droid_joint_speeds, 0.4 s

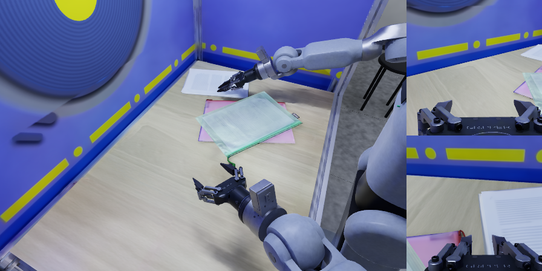R joints -48 39 -6 77 53 -14 -11, 623 -333 46, 78 33 -53, 34 -94 -8, 28. L joints 101 -49 -20 -125 -28 12 -6, 413 135 136, 84 -42 -34, -44 -90 0, 88. Camera 213 483 685, 36 -60 -72, -86 -51 -1

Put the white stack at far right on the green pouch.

[0.14, 0.04, -0.09, -0.14, -0.16, 0.01, -0.10, 0.72, 0.00, 0.00, 0.00, 0.00, 0.00, 0.00, 0.00, 0.13]
